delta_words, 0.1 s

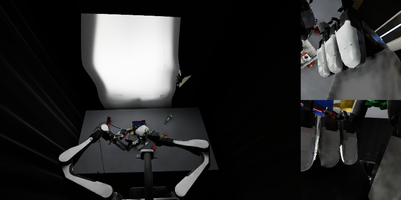R -55 1078 429, -46 84 -29, 52 -1 -85, 29, tips 31 102 75, 33 47 80, 25 75 10, 40 75 -2, 55 74 -17. L -90 972 407, 56 62 55, 48 30 -82, 90, tips 27 -134 72, 30 -16 78, 16 -73 11, 30 -72 -4, 44 -72 -18. Camera 1192, 2 79 62, 100 -3 0

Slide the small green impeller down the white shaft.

R down 8 ccw 1 close 29i500500500 L right 0 open 4t500500500i500500500r500500500
